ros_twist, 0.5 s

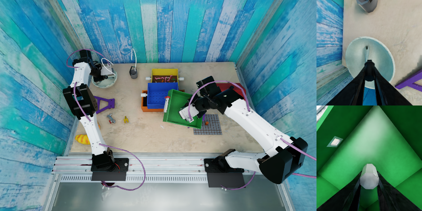R 242 -98 201, 23 53 -82, 68 52 52, 26. L 544 409 108, 44 -13 -89, -88 -24 -41, 17. Camera -108 22 852, 49 3 -87, 1 -100 -2

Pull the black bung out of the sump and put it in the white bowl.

right_twist: {linear: {x: 0.000, y: 0.001, z: -0.001}, angular: {x: 0.00, y: 0.01, z: 0.01}}
right_gripper: {position: 0.000}
left_twist: {linear: {x: -0.001, y: -0.001, z: -0.030}, angular: {x: 0.00, y: 0.00, z: 0.00}}
left_gripper: {position: 0.000}
